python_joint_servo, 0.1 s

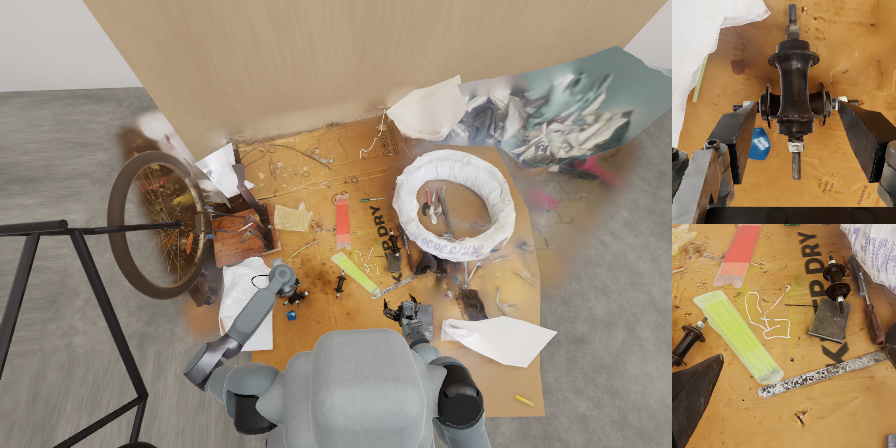R joints -115 73 27 123 11 -15 4, 291 -212 231, 79 11 -60, 14 -99 1, 101. L joints 52 -52 8 -97 -115 32 -78, 362 225 121, 7 3 -100, 38 -93 0, 53. Camera 72 37 1518, 39 -1 -92, -4 -100 0
right.servo_j([-2.013, 1.268, 0.477, 2.146, 0.197, -0.258, 0.063])
right.gripper.move(0.101)
left.servo_j([0.899, -0.916, 0.146, -1.693, -2.015, 0.554, -1.353])
left.gripper.move(0.053)

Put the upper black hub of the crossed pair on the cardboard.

left.servo_j([0.877, -0.927, 0.211, -1.606, -1.973, 0.534, -1.264])
left.gripper.move(0.052)
